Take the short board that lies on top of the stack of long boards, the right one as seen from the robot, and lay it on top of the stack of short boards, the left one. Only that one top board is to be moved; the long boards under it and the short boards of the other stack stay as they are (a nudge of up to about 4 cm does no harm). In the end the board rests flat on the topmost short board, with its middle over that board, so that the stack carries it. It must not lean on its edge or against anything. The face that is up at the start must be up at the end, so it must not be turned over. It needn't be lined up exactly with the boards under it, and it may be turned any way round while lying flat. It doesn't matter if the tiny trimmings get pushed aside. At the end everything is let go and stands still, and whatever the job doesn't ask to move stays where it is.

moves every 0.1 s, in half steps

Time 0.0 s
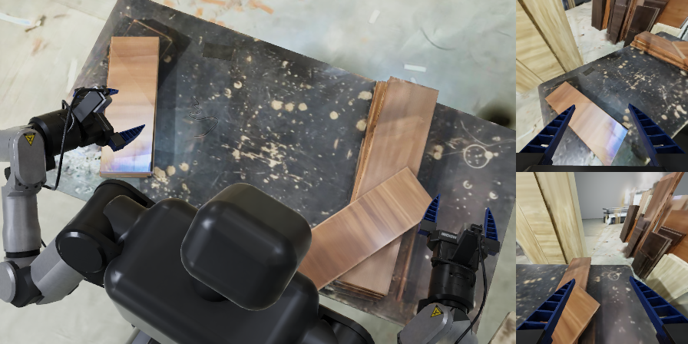C574 R611840328528527592596501471102e542831220 L429844384565558550561500421102e391821287

L529506505496498490495
L560512509492496484495
L596518510488498474489e514514510
L617524509484498467491e519520512
L623532500479498466487
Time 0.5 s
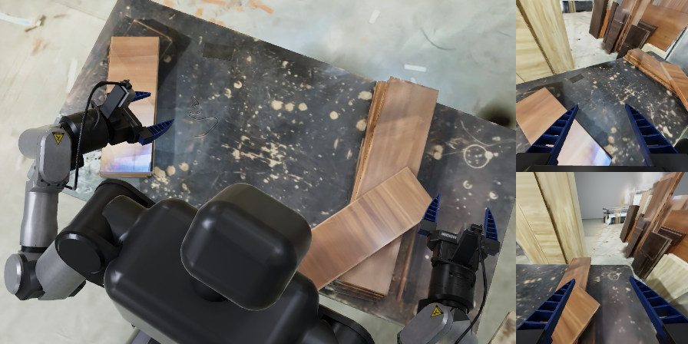C574 R611840328528527592596501471102e542831220 L449849386574549546562479424088e395825289

L622534499479498466491
L618534492478500464487
L615536487474502467490e537524514
L609538481473502468486e526518515
L606538473472504470490
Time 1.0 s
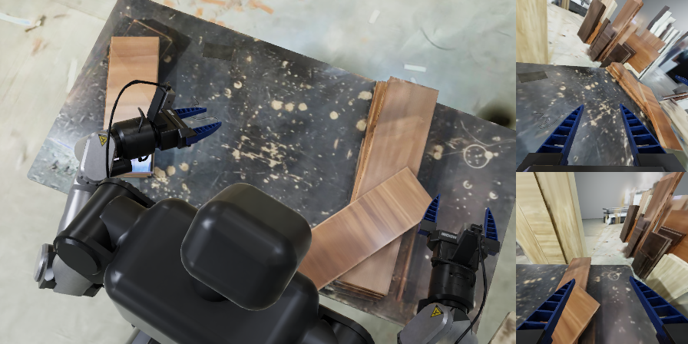C574 R611840328528527592596501471102e542831220 L478858383586534537550446433067e406832293

L601540469469504473487
L597536467469504473491
L590536462467504474487e514508519
L586536460467506474491e505506523
L579542450466510479488
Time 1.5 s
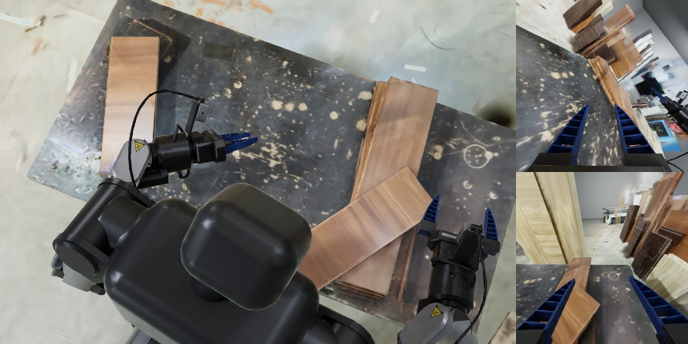C574 R611840328528527592596501471102e542831220 L501868373594522525532418452046e413836296

L578536448466510479492
L574530444464510480500
L570530442462510481500e514506522
L565526438463510483500e506504525
L559532432464512487500
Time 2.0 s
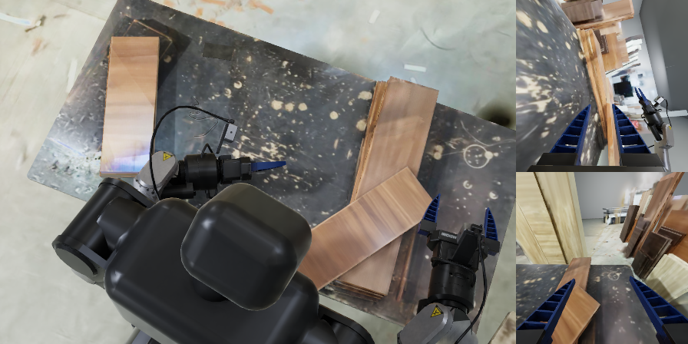C574 R611840328528527592596501471102e542831220 L518876359599512511514403481041e420838300

L556524431462512489500
L555518430461514487500
L556516413478518488500e519504514
L560514396494520490500e518504510
L543512414498518494500
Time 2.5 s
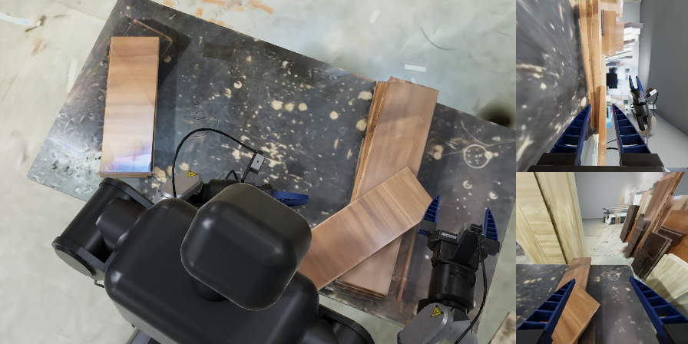C574 R611840328528527592596501471102e542831220 L532881337600503495503400499041e426840302

L528504442498512497500
L513498473
L505498490
Le494500506
hold
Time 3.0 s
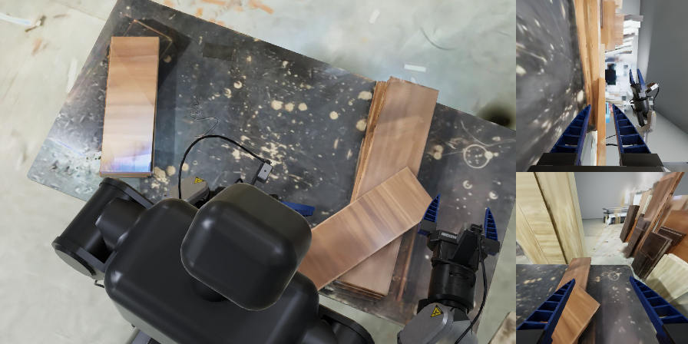C574 R611840328528527592596501471102e542831220 L534881332600502492502400500041e427840302

hold
hold
hold
L512500493
L525500484
L536500475
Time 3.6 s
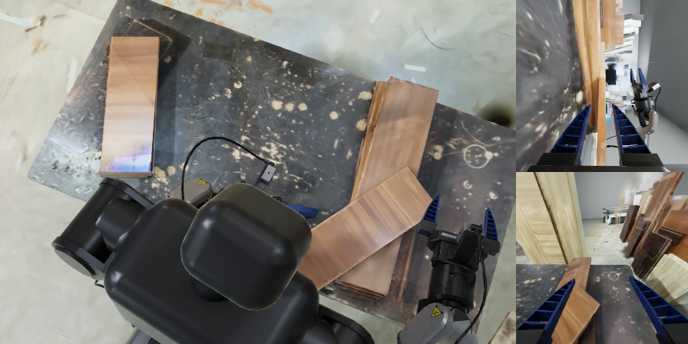C574 R611840328528527592596501471102e542831220 L537881330600502492502400500041e428840302

L541502472e514502508
L543502471e512502511
L541502467
L530502476
L523500483
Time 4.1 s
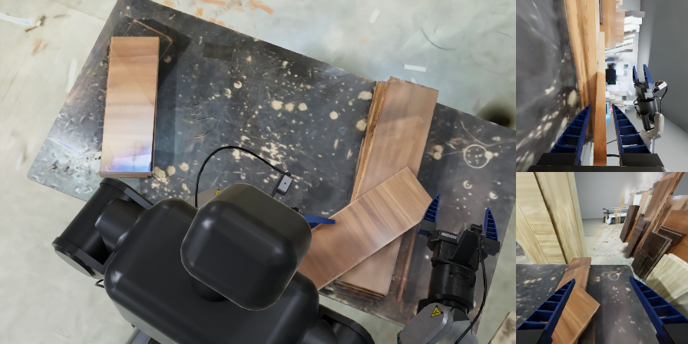C574 R611840328528527592596501471102e542831220 L547882324600502492502400500041e432841302

L510500494500500500480e499500517
L505498497501500497480e491500523
L500500496502502499469
L500498496500500500478
L501496497500500500484
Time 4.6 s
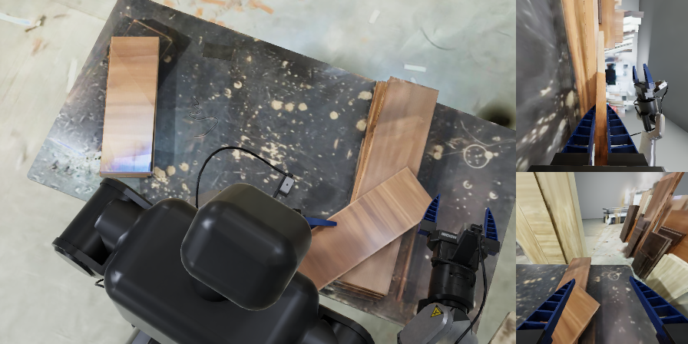C574 R611840328528527592596501471102e542831220 L548881324600501492501400499017e431840305

L501494497499500498484
L501486497499500498484e483498518
L499476498e475496520
L502462496
L505450497
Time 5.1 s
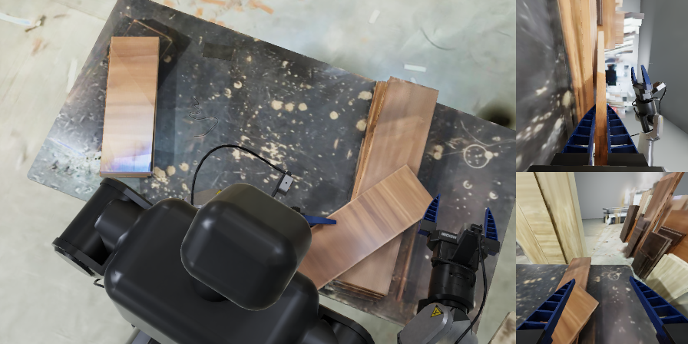C574 R611840328528527592596501471102e542831220 L547877324600502493502400500017e427840307

L504452495
L503460493
L503474493
L501486494
L501492497
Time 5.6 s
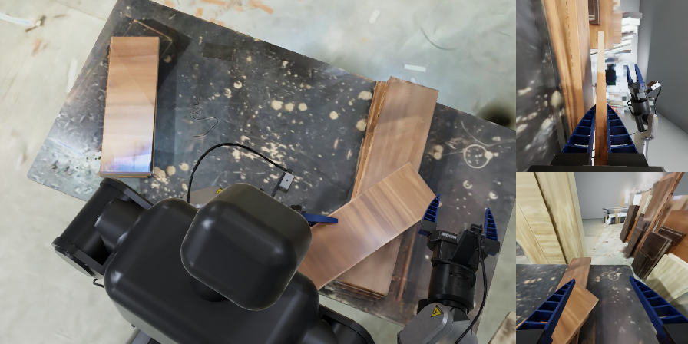C574 R611840328528527592596501471102e542831220 L547872324600502493502400500017e423839308

L502490496
L503490498
L503490498
L502490496
L502490496
L485490517499494498490
L464488537499488498490
L433488566499476498490
L412486582501468497490
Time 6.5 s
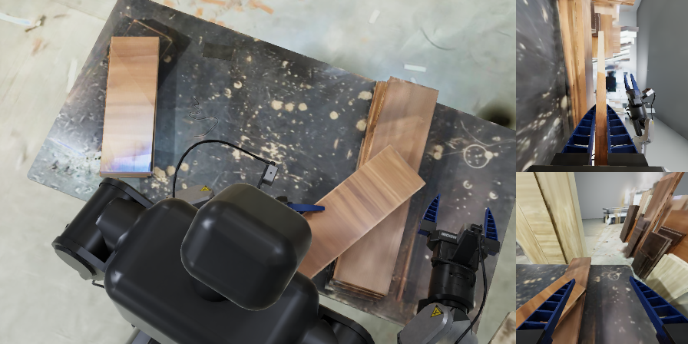C574 R611840328528527592596501471102e542831220 L540872331600502502502400500017e418838305

L397486584499464498490
L393482577499466498490
L389482568501466497490
L387484564501466497490
L383490558499466498490
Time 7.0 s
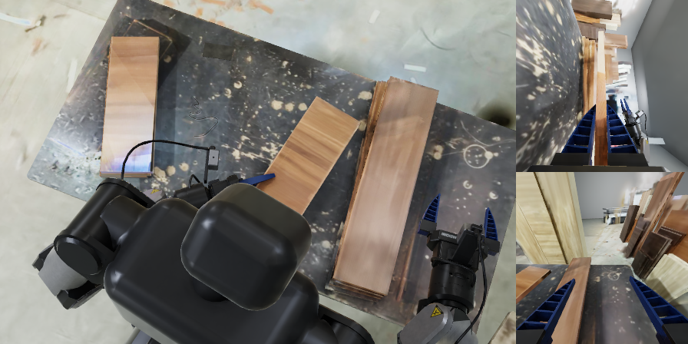C574 R611840328528527592596501471102e542831220 L508870352593503536503400501017e405831288

L381488551501466497490
L377490542501466497490
L374490537501466497490
L372490526501466497490
L371492520501466497490
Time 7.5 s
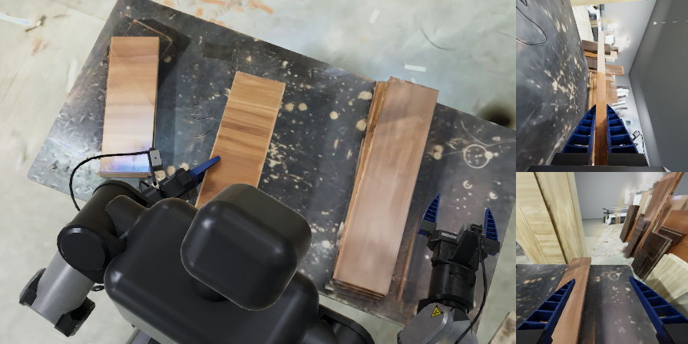C574 R611840328528527592596501471102e542831220 L476869362578502562502400501017e403823274

L368496512500468500490e489466457
L367496506500468500490e488466465
L369494495500470500490
L369494491502470499490
L368494482502470499490
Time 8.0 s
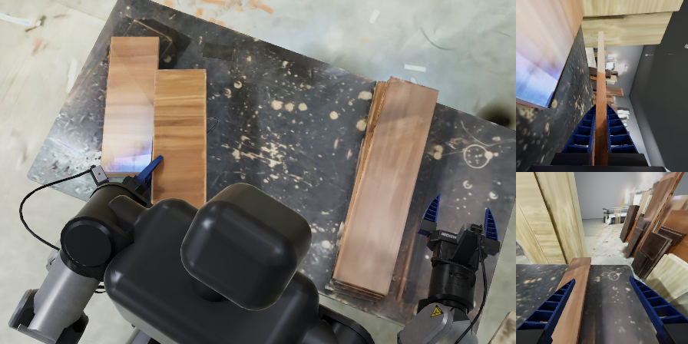C574 R611840328528527592596501471102e542831220 L441869362557503582502400502017e402817265

L367496477500470500490
L376514472500472500490e495488492
L384532469502474499490e493504511
L437546483502486499490
L486548500
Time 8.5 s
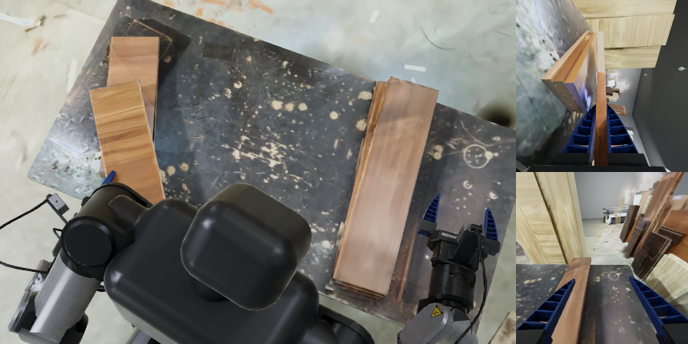C574 R611840328528527592596501471102e542831220 L416878355540504592502400504017e402816264

L507522507
L503502505
L501490502
L501492502
L501490502
L501490502e492496503
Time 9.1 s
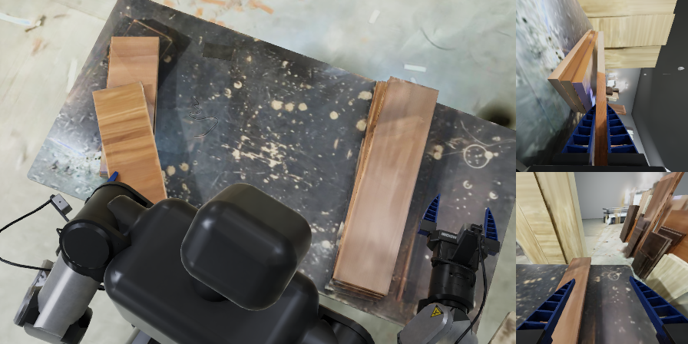C574 R611840328528527592596501471102e542831220 L416881356540504592501400503017e403820267

L501490502
L502492499
L500492500
L500492500
L500492500
L500498500
L501506502
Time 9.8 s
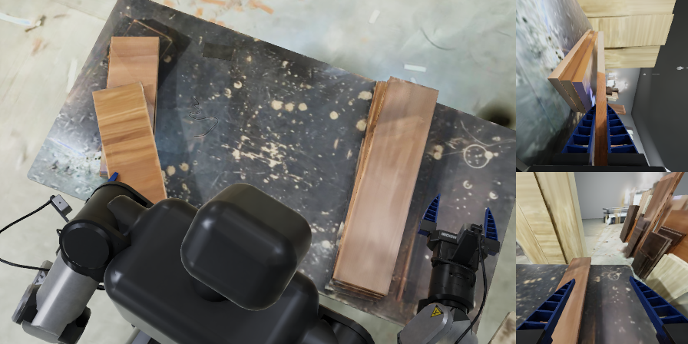C574 R611840328528527592596501471102e542831220 L416881356540503592501400503017e402820268

L500510504
L502508503
L499502503502500499514e487500513
L499498503502500499510e483496511
L504500500500502500525
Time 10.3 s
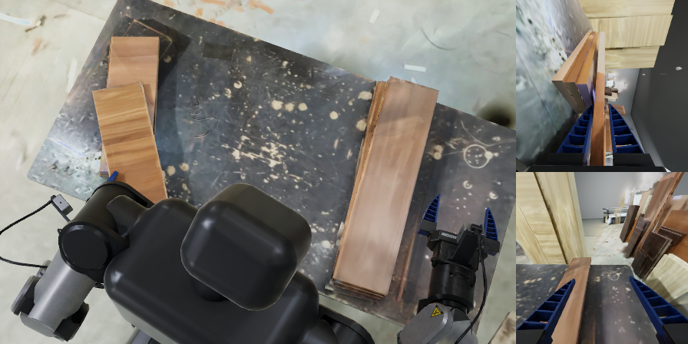C574 R611840328528527592596501471102e542831220 L416883356540502592501400502031e401821271

L503504498500502500517
L500504500500500500524
L500508500498500501516
L492508498498500501508
L482506497
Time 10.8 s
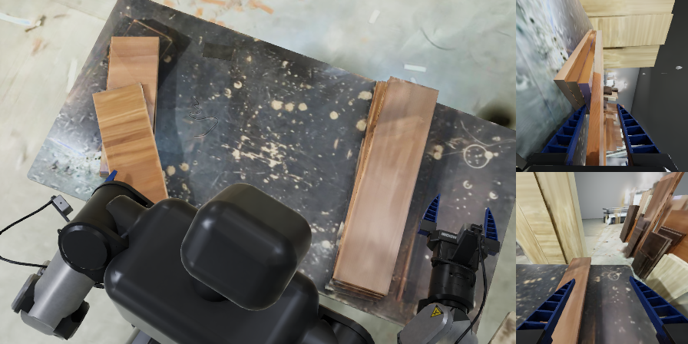C574 R611840328528527592596501471102e542831220 L416884356540502591501400502058e400821273

L470502498e481498519
L460502497e480498524
L460506492
L456506494
L453490497500500500506
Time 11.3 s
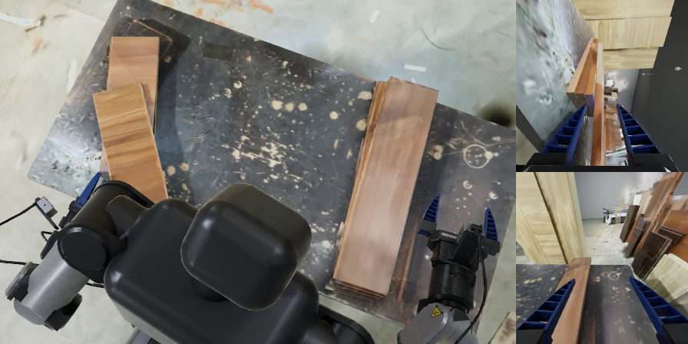C574 R611840328528527592596501471102e542831220 L405883355541502591501400502060e396820277

L451474498500500500506
L459452495498500501521
L471434495498498501519
L482442495498498501530
L490456495498500501522
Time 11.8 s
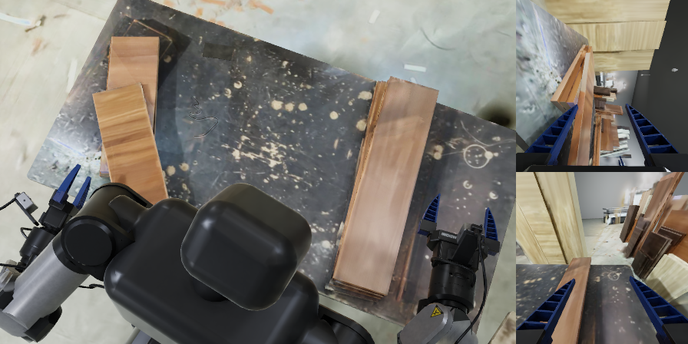C574 R611840328528527592596501471102e542831220 L399870355540502591500400502096e390811271

L493478497498500501511
L495496496
L496502498
L497502499
L497502499
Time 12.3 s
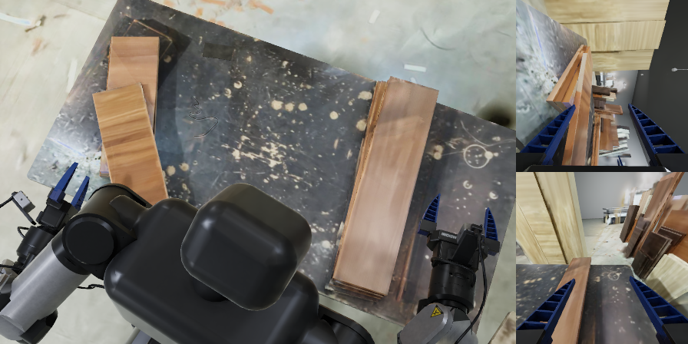C574 R611840328528527592596501471102e542831220 L398868354540502591501400502102e389808269

L497504499
L496504498
L496502498
hold
hold
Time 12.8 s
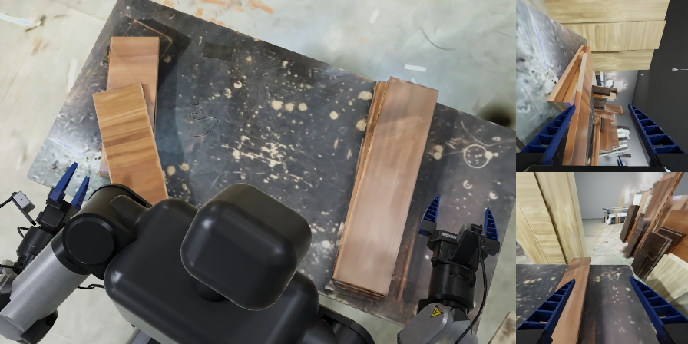C574 R611840328528527592596501471102e542831220 L398868354540502591501400502102e389808269

hold
hold
hold
hold
hold
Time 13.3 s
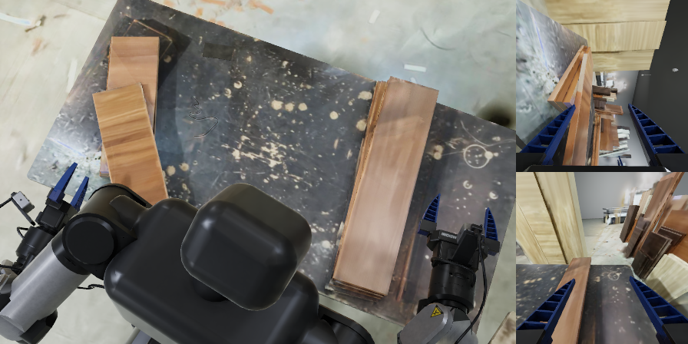C574 R611840328528527592596501471102e542831220 L398868354540502592501400502102e389808269

hold
hold
hold
hold
hold
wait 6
done
